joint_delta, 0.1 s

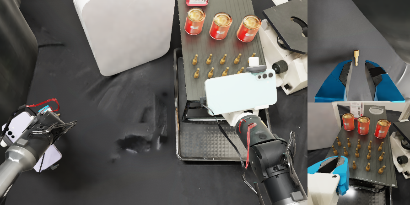R joints 13 63 -49 -6 26 144, 392 -199 217, 81 10 -57, 11 -99 -1, 5. L joints -14 84 -51 34 51 -28, 347 295 56, 38 33 -86, 69 52 51, 25. Camera 47 -20 886, 40 -1 -92, 1 -100 2

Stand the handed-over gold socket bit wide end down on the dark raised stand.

R502499505492488502495 L497507502506516491501
